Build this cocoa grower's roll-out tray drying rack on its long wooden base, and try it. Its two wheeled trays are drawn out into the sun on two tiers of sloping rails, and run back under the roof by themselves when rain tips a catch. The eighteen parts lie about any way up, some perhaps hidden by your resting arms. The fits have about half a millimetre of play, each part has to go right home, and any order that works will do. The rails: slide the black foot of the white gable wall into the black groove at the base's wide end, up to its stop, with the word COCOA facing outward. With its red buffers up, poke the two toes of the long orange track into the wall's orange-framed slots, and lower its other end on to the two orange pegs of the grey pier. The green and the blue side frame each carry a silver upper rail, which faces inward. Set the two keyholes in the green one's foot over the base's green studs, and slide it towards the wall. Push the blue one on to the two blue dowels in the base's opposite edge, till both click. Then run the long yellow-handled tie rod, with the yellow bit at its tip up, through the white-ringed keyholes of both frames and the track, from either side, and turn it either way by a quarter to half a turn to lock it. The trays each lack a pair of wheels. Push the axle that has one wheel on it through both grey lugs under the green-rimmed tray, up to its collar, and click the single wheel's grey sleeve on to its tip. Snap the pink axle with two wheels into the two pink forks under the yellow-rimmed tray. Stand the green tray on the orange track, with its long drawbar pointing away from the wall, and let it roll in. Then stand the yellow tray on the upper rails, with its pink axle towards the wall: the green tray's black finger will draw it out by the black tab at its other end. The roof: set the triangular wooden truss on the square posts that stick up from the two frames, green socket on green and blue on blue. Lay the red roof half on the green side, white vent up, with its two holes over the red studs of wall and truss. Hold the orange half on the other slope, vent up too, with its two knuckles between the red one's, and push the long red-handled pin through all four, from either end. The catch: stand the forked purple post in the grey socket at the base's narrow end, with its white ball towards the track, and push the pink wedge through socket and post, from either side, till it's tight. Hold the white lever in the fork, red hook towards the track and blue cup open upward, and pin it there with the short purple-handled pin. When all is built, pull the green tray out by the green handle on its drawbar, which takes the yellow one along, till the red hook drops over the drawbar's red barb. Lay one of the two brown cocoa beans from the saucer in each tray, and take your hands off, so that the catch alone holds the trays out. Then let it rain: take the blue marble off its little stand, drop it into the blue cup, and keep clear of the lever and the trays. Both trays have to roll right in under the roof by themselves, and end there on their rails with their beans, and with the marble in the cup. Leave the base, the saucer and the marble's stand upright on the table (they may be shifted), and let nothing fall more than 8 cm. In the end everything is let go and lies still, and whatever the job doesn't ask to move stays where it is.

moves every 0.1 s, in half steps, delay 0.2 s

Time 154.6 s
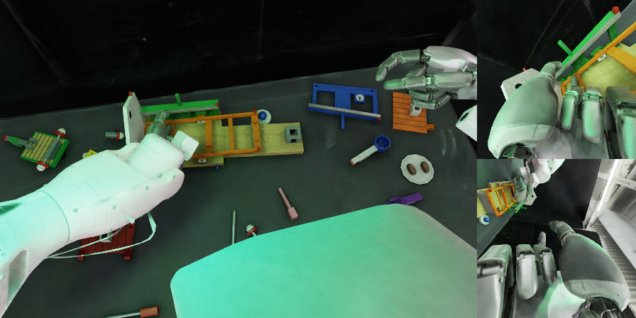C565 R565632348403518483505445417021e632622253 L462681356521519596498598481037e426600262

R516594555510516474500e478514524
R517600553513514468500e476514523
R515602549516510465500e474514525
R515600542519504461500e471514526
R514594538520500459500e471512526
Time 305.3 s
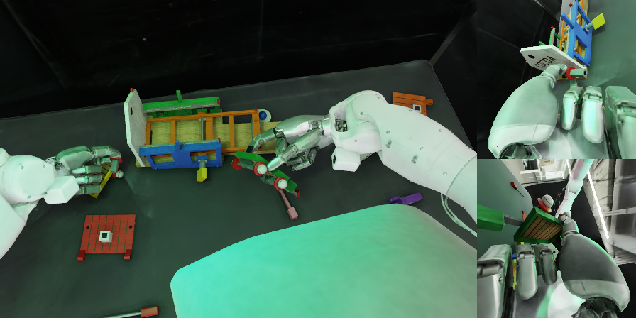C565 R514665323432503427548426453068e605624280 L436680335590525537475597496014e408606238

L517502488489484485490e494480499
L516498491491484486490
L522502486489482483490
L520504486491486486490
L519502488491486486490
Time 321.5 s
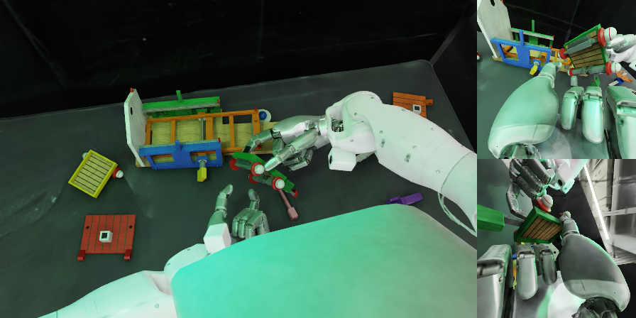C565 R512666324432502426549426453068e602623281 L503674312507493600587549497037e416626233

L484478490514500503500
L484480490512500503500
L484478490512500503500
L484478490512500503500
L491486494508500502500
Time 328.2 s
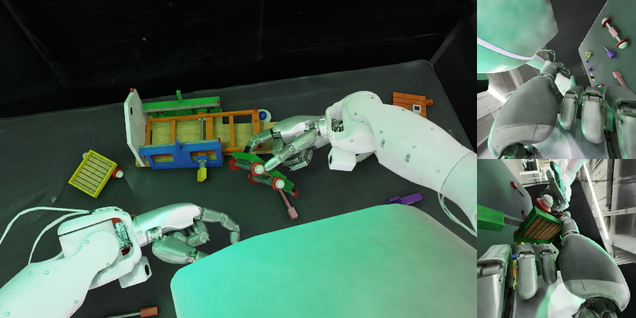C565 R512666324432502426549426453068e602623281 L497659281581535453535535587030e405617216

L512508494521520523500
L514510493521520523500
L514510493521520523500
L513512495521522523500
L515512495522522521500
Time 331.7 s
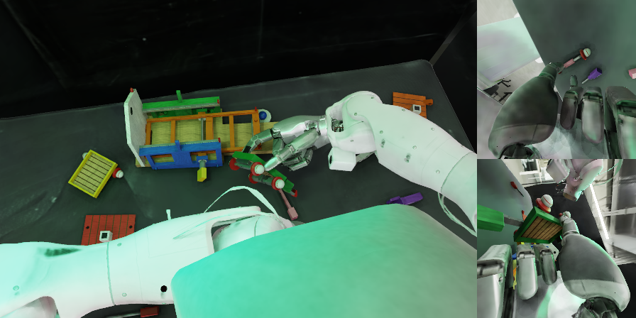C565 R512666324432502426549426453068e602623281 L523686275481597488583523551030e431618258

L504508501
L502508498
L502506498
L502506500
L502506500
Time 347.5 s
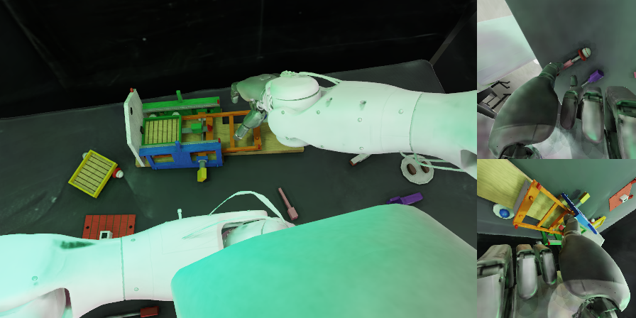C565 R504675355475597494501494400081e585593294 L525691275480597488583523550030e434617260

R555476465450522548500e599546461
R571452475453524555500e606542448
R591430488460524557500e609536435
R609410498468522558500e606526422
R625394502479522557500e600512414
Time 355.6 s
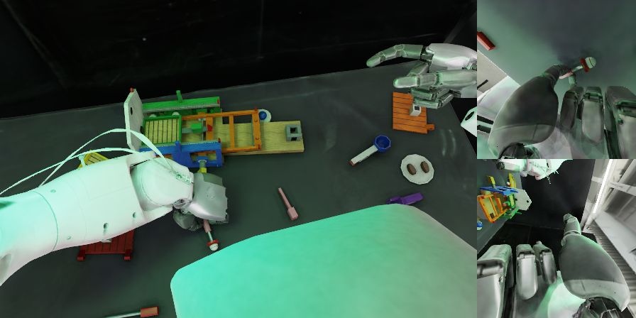C565 R564625344403513478512445417081e639601255 L484697303486599495590515540009e425592262

hold
L500504500
L500506500
L500508500
L500508500
L500506500
L500506502500498498494e510492509
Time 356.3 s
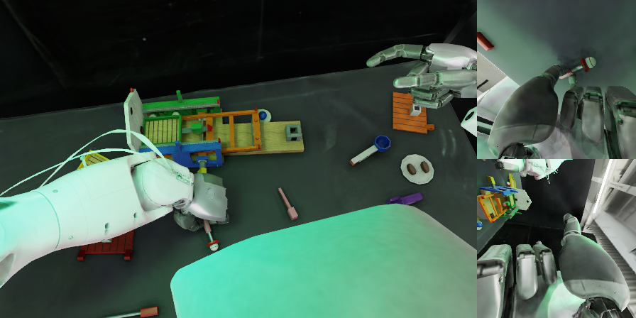C565 R564625344403513478512445417081e639601255 L484698303486599495590515540009e426592263

L500506502e512490511
L502506502
L502508500
L500506500
hold
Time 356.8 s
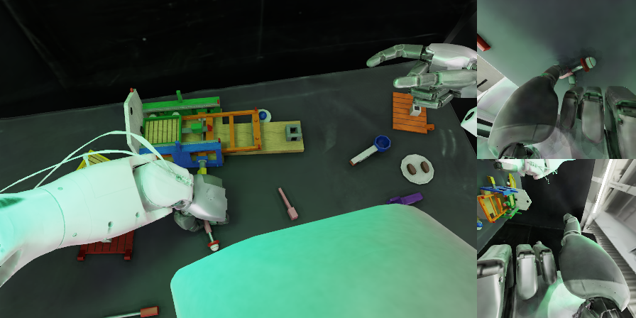C565 R564625344403513478512445417081e639601255 L484700303487599495590514541009e427592264

hold
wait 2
L500500500500500500514
L500500500500500500507
hold
hold
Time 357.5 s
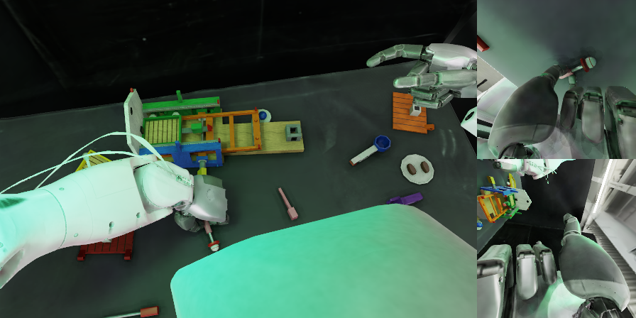C565 R564625344403513478512445417081e639601255 L484700303487599495590514541012e428592264

hold
hold
L497498503500500500508
L497496505500500500508
L499496504
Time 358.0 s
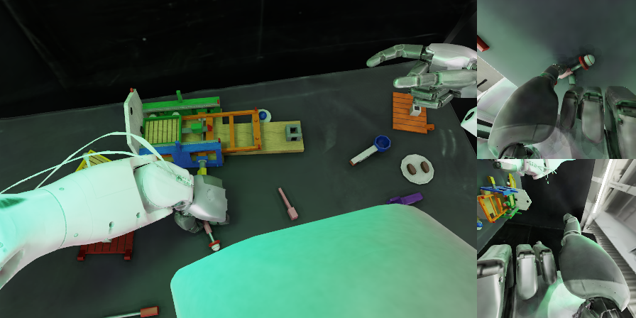C565 R564625344403513478512445417081e639601255 L484700303487599495590514541015e428592264

hold
hold
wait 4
L500488500
L502476500
L502472500
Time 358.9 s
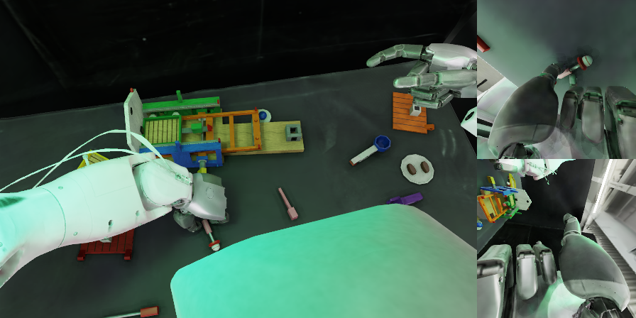C565 R564625344403513478512445417081e639601255 L484699304487599495590514541019e427591264

L502472500
L502472500
L502472500e503470503
L500484502e507474506
L500494502502500500540
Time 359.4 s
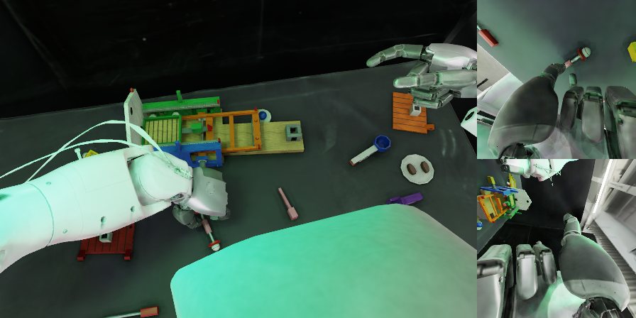C565 R564625344403513478512445417081e639601255 L484692304487599495590514541019e426587263

L500500500500500500540
L500500500500500500540
L500502500500500500533
L500502500500500500522
L500500500500500500508
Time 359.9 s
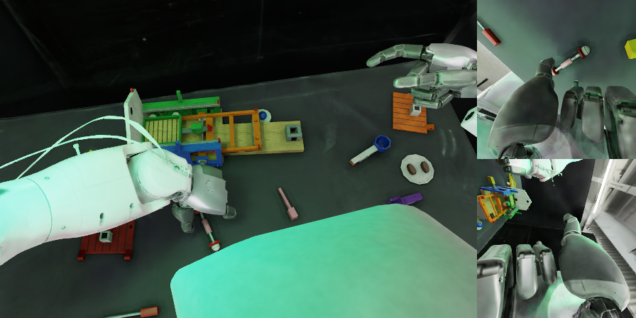C565 R564625344403513478512445417081e639601255 L484690304487599495590514541074e427584264

hold
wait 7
L497494505500492498500e493498494
L484478523504472493500e474494480
L463456545507448487500e452488458
L439436560508426481500e435486436
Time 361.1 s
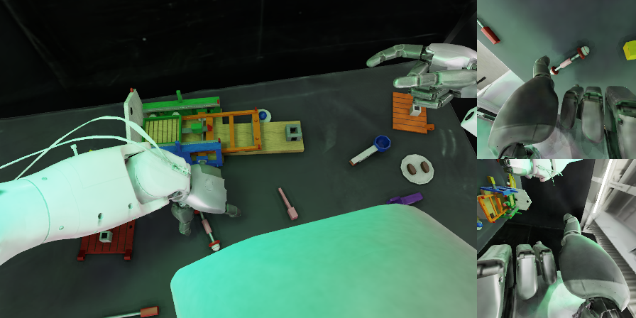C565 R564625344403513478512445417081e639601255 L484689305489599495588512546088e425584261

L415418565509412478500e425486415
L392410557507404477500e424488401
L377408544503402476500e433492390
L371414524500408475500e444498387
L376424502499418477500e456504389
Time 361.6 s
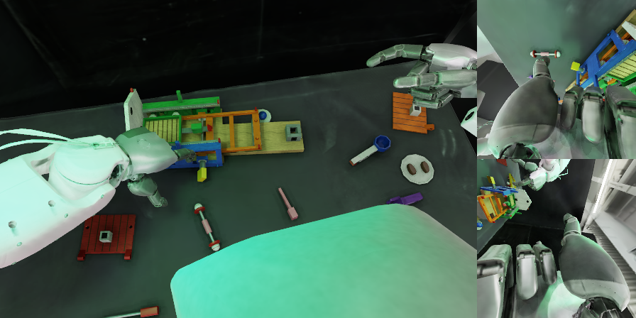C565 R564625344403513478512445417081e639601255 L463670320509600501533496594088e409581243

L394438488496432481500e469506403
L422456482495450485500e482508426
L456476486498470491500e490506455
L483492494499490496500e496502483
L496498499
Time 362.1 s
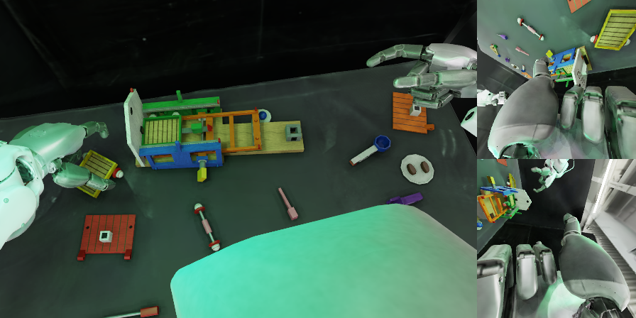C565 R564625344403513478512445417081e639601255 L436653320523597510469498595088e399582219

hold
hold
hold
L504506501500498498500e501500504
L509522506497492493500e504498519
L512546511492486488500e508496537
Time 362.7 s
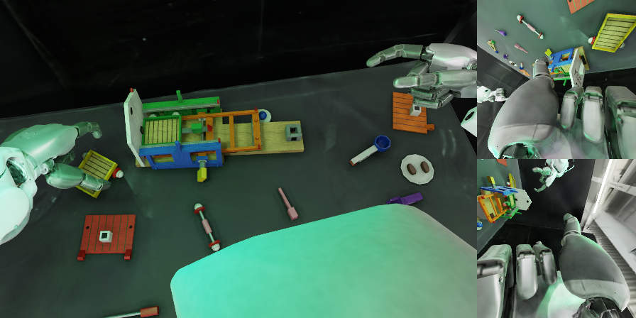C565 R564625344403513478512445417081e639601255 L435653320525596510469498595088e399582218

L509566512489478485500e512494554
L501580515487470485500e518492566
L486588515488464489500e524494573
L468592513488460497500e530496575
L448586511491456504500e534496574
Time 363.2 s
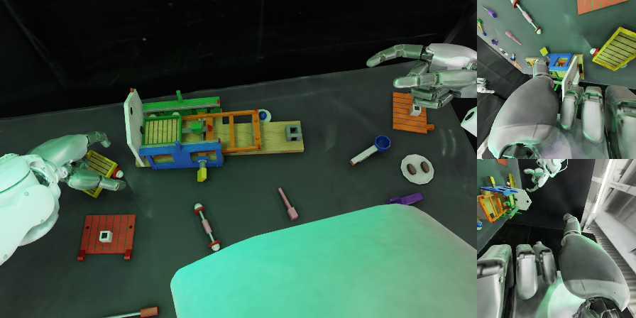C565 R564625344403513478512445417081e639601255 L436669323534594508450511586088e402580230

L435574508495456511500e537496570
L429558506498460516500e537498562
L433540507500468516500e533500551
L445526506501476515500e528500537
L466512505500486508500e517500522
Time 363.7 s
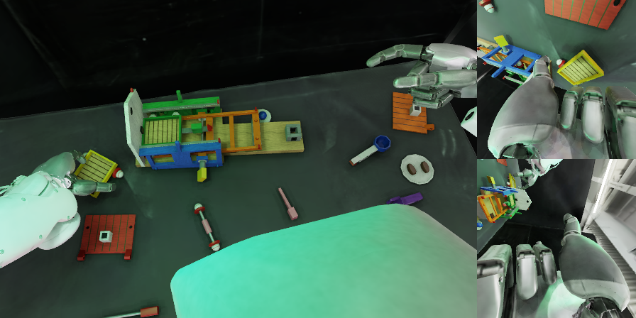C565 R564625344403513478512445417081e639601255 L420688325523596516420510560088e411580246

L487504501501494504500e506500508
hold
hold
hold
hold
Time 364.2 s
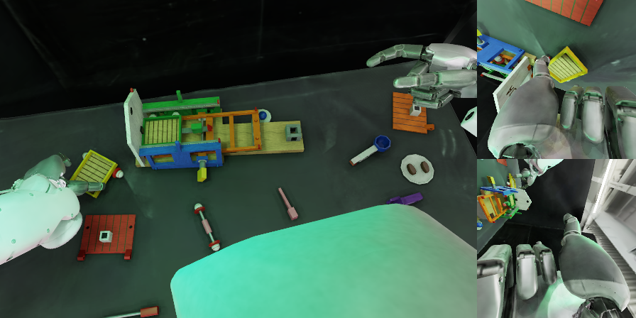C565 R564625344403513478512445417081e639601255 L414690325516597518414505552088e414580251

L502508502
L502514502
L502516500
L502514502
L502512502498502500500
L502508500
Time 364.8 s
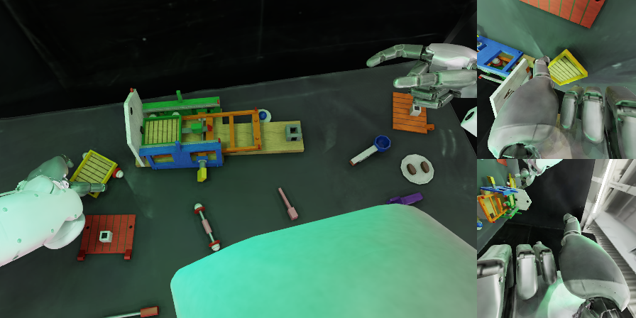C565 R564625344403513478512445417081e639601255 L414693326516597518415504552088e415582252

L502508500e511500513
L500510502e513500513
L502508502
L500508500
L500508500
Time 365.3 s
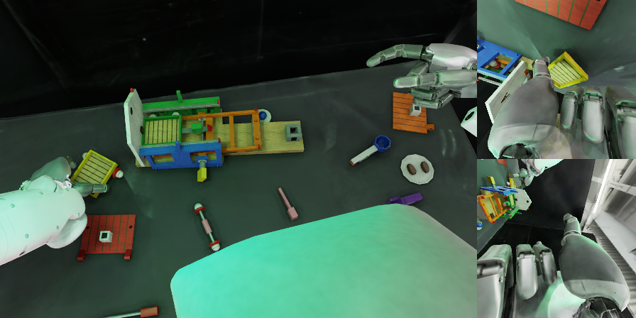C565 R564625344403513478512445417081e639601255 L414696326516597517415505552088e417583255

L502508500
L502506502
L502506502
L502508500
L500508500
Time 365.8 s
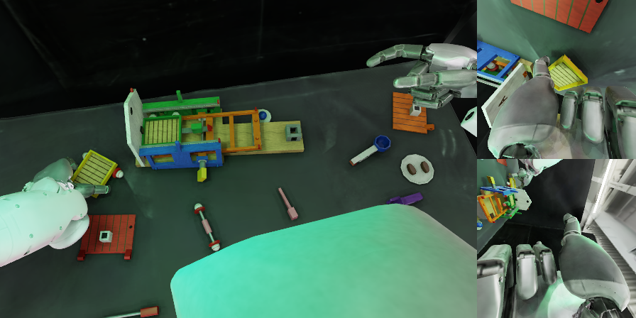C565 R564625344403513478512445417081e639601255 L414698326516597517415505552088e417584255

L499500504500500500487
L500492508500500500487
L501492506500500500473
L500498502500500500480
L500500500500500500486
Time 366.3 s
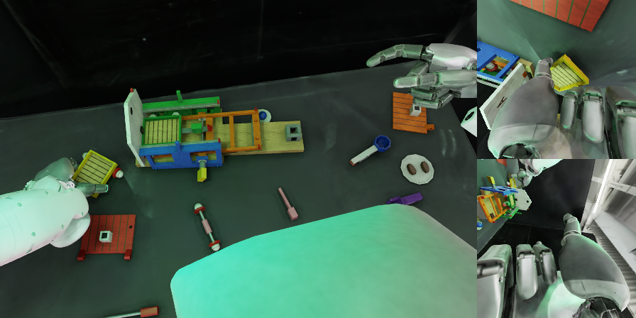C565 R564625344403513478512445417081e639601255 L415698327516597517415505553074e418585256

L500500500500500500486
L500500500500500500486
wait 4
L500488500
L500476500
L498480502
L498482502
L498476500
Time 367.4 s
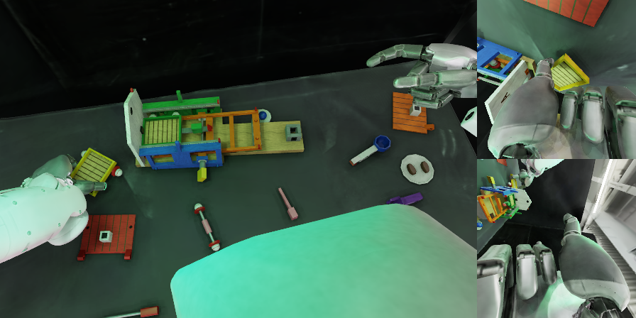C565 R564625344403513478512445417081e639601255 L415695327516597517415505553072e417582255

L500482500
L500490500
L500494500
L498496500e507492506
Le508494508
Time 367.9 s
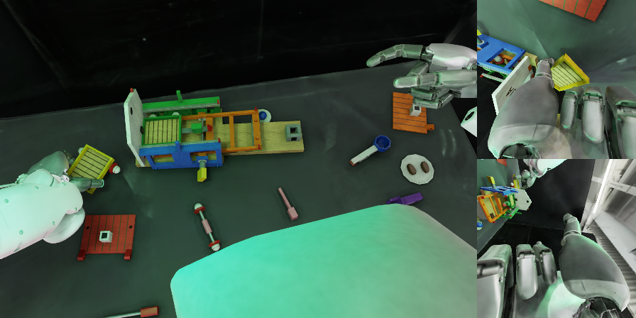C565 R564625344403513478512445417081e639601255 L415691327516597517415505553072e417579254

hold
hold
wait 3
L500488500
L500476502
L500470502
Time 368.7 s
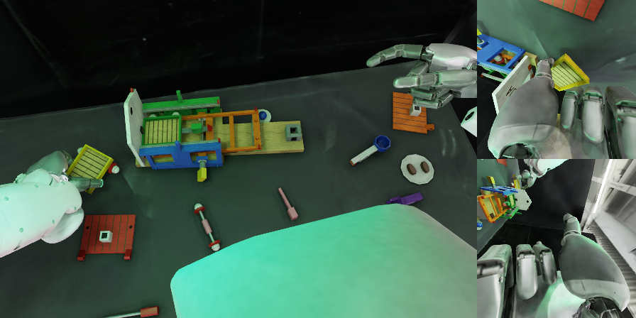C565 R564625344403513478512445417081e639601255 L415690327516597517415505553072e418578255

L500470500
L498476500
L498476500
L500474500e506474499
L500472502e510472500
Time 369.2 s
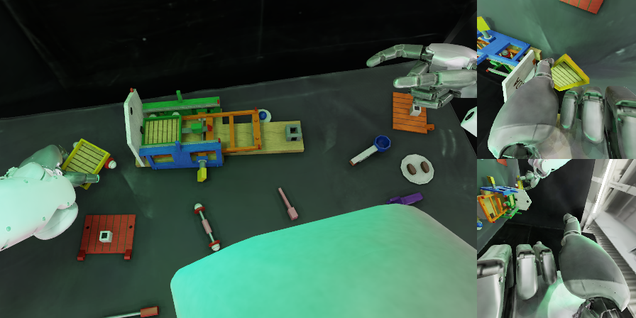C565 R564625344403513478512445417081e639601255 L415683327516597517415505553072e417573253

L500470502
L500476500
L500488500
hold
hold
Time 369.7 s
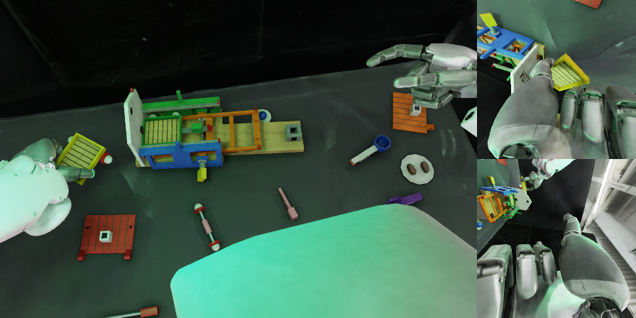C565 R564625344403513478512445417081e639601255 L415677327516597517415505553072e418567251

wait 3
L498484502e499490494
L497446505e497466479
L498406508e496442462
L499388504e497432450
L500396498e500440449
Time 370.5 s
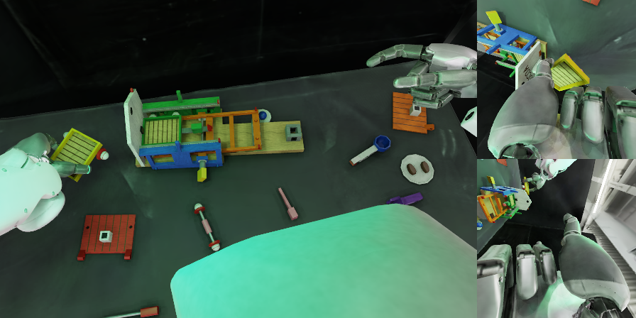C565 R564625344403513478512445417081e639601255 L414669327516597516415505553072e417562248

L501430496e500462463
L500472500e499486485
L500496500
hold
hold
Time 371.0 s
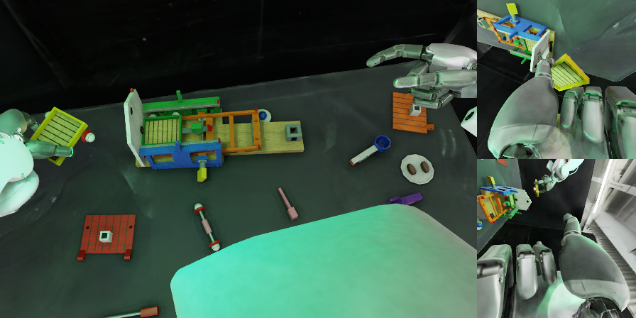C565 R564625344403513478512445417081e639601255 L414652327516597517415505553072e418551240

hold
L520502501502504500490e503498503
L575506497502516502490e515492516
L640514487501534504490e530486530
L690520468501546504490e542484538
L713524438500554502490e549484544
L711522411500556500490e552486543
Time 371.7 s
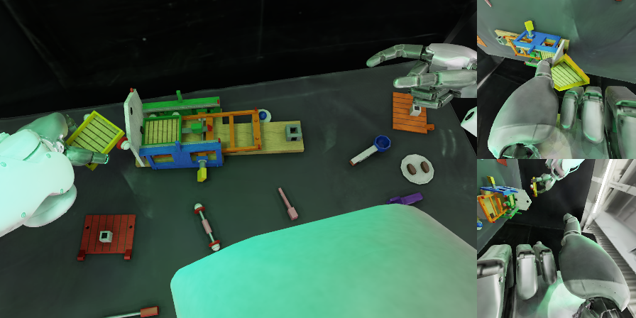C565 R564625344403513478512445417081e639601255 L436654325517597515426503567072e421550244

L685518399499550496490e551490538
L641512405497540495490e542492530
L583506435498526498490e527496518
L531502474500510498490e511500507
L505502495
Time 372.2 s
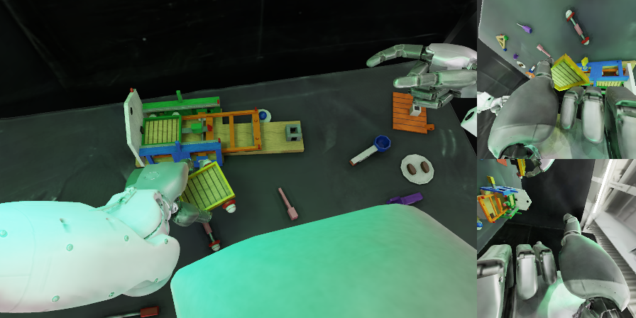C565 R564625344403513478512445417081e639601255 L482658303524597506460504592072e433547253

hold
hold
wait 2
L502512500
L500524500
L500528500e533506526
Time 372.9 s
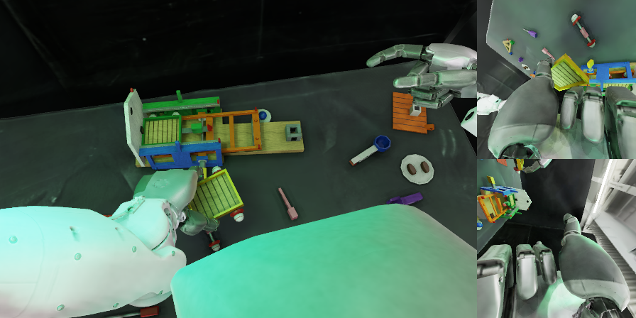C565 R564625344403513478512445417081e639601255 L484659301524597506463504593072e434547254

L500528500e539502527
L500526500
L500528498
L502528500
L500528500e524516522
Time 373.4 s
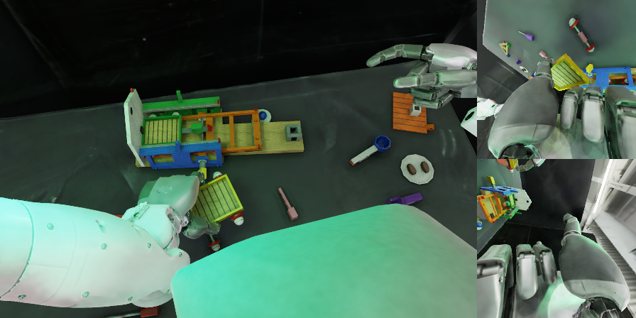C565 R564625344403513478512445417081e639601255 L484666301524597506462504593072e440550260

L500528500e526514522
L500530498
L500530498
L500528500
L500524500
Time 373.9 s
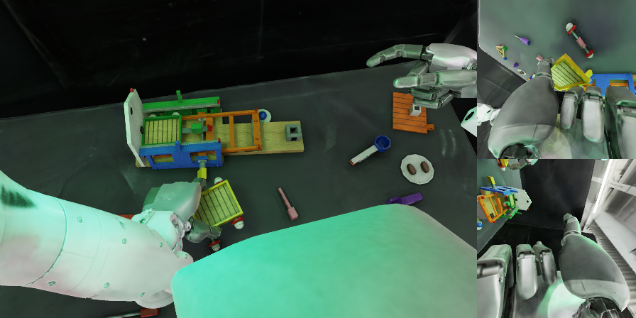C565 R564625344403513478512445417081e639601255 L485673301524597506462504593072e444555265

L500524500
L500526500
L500526498
L502522498
L502520500
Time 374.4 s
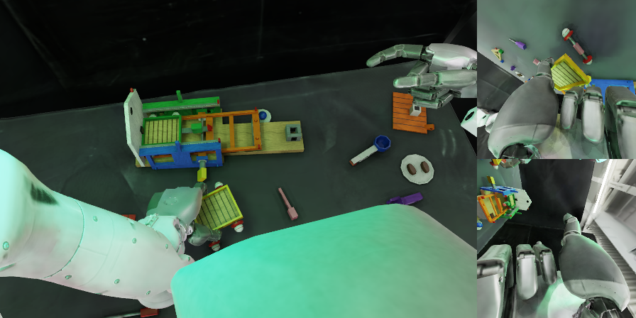C565 R564625344403513478512445417081e639601255 L484681301524597506462504593072e445562269

L500518500
L500516500
L500514500
L500512500
L500510500
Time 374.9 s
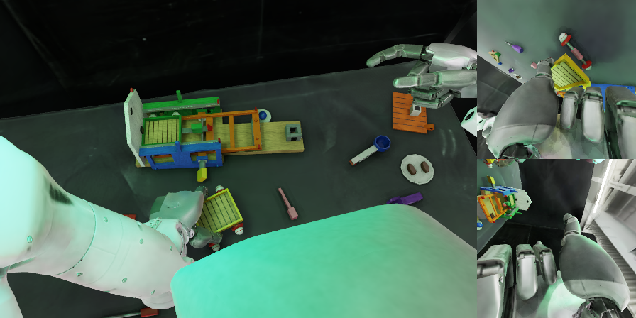C565 R564625344403513478512445417081e639601255 L485685301524597505462504593072e446566270

L500510500
L500510500
L502508500
L502508500
L500508500
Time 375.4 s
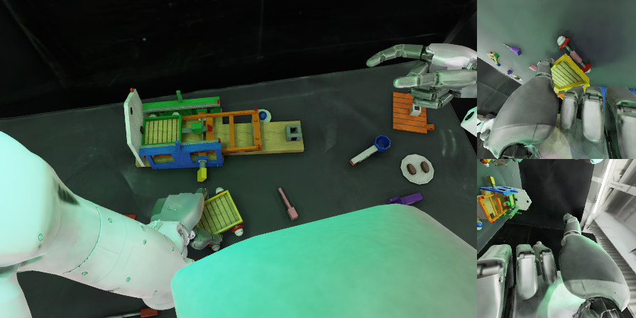C565 R564625344403513478512445417081e639601255 L485688301524597505462504593072e446568271

L500508500
L500506500
L500506500
L500508500
L500508500
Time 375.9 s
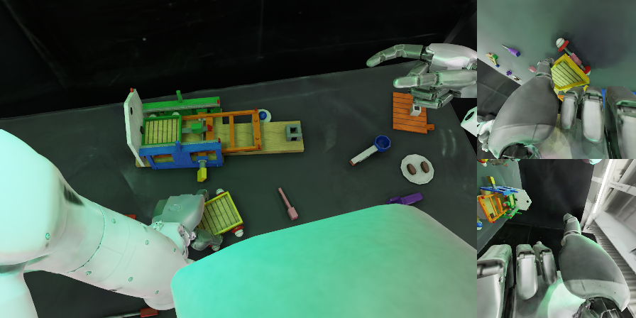C565 R564625344403513478512445417081e639601255 L485690301524597505462504593072e447570272

L500506500
L500506500
L502508500
L502506500
hold
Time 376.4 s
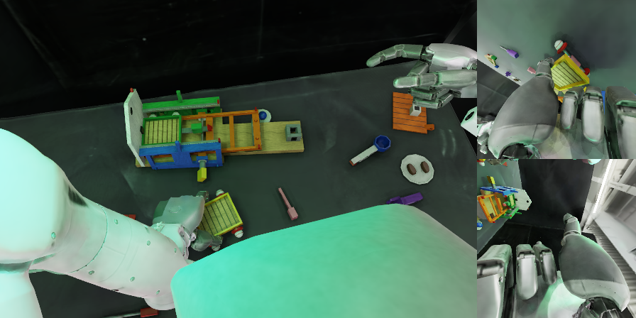C565 R564625344403513478512445417081e639601255 L485691301524597505462504593072e447572272

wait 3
L500502500
L500506502498500498490
L500506502
L500506500
L500506498
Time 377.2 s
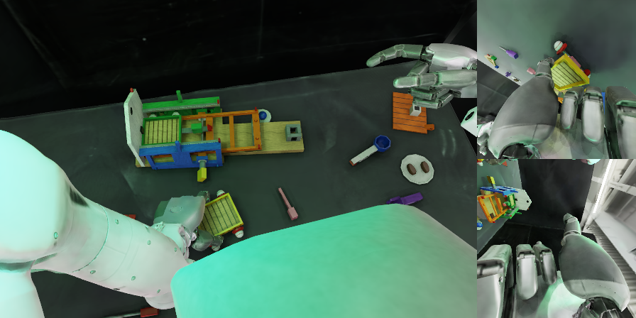C565 R564625344403513478512445417081e639601255 L485693302525597505463505593072e447573273

L500508500
L500508500
L500508500
L500508500
L500508500
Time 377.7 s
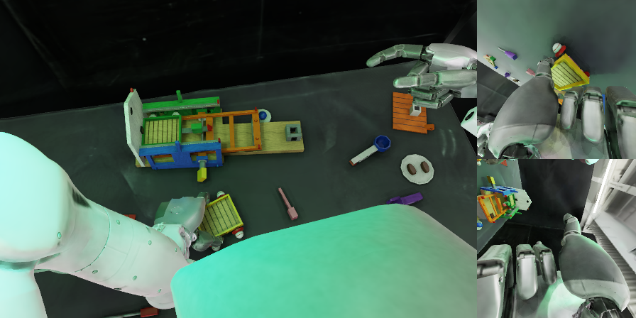C565 R564625344403513478512445417081e639601255 L485694302525597505463505593072e447575273

L498506498
L498506498
L498508500
L500508500e490512498
L500504498e490508498
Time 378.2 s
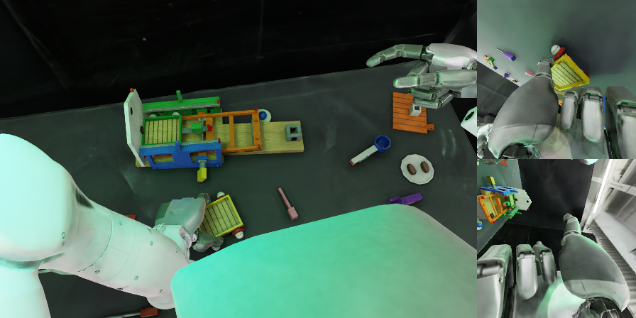C565 R564625344403513478512445417081e639601255 L485696302526597505463505593072e447576273

hold
hold
hold
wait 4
L498494500
L498488500
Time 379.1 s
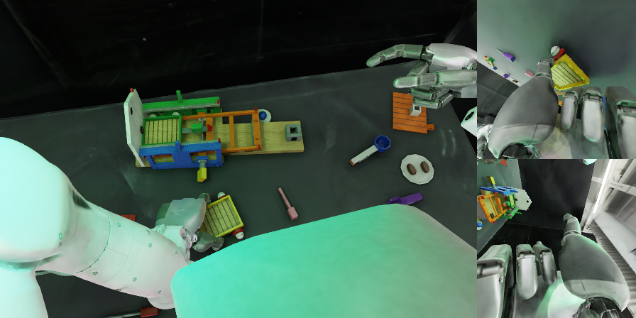C565 R564625344403513478512445417081e639601255 L485696302526597505463505593072e446577273

L500482502
L502480502
L501480504
L501482504
L502488502
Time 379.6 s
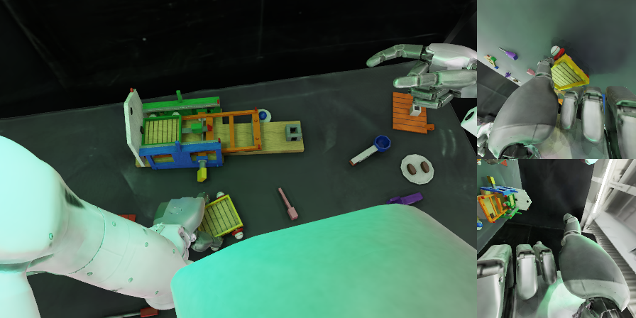C565 R564625344403513478512445417081e639601255 L485693301525597504463506593072e445574272

L502494502
hold
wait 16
L498480500e482486490
L498436500e446458465
L500424502e440454457
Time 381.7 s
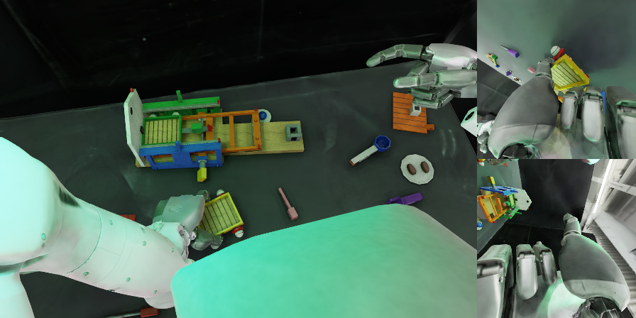C565 R564625344403513478512445417081e639601255 L485690302525597505463505593072e443571271

L499458504e468478476
L498492502
L498502500
L500500498
hold
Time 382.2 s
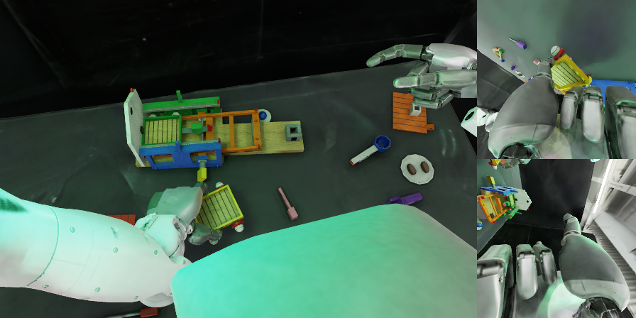C565 R564625344403513478512445417081e639601255 L485680302526597505463505593072e436566266

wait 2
L507500504502502498490e500504502
L526498510503510497490e498510502
L553494520502520492490e495518503
L575488532503528488490e493526505
L589478541507532487490e491534504
L594470548509534488490e489542504
L589462557510536490490e485548503
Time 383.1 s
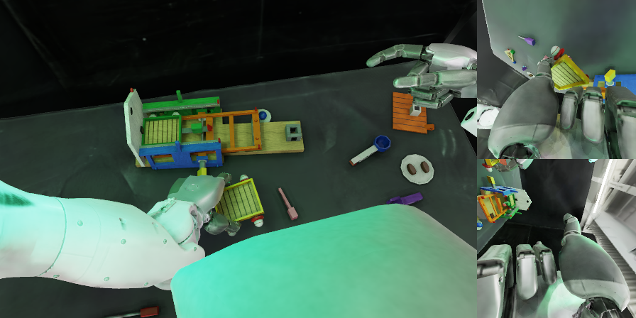C565 R564625344403513478512445417081e639601255 L498678307532595503479504598072e434570266

L575456566512534492490e485552501
L555450574513528495490e484554496
L529448580514522501490e483556494
L500452588511516505490e483556492
L467460589508510508490e484554488
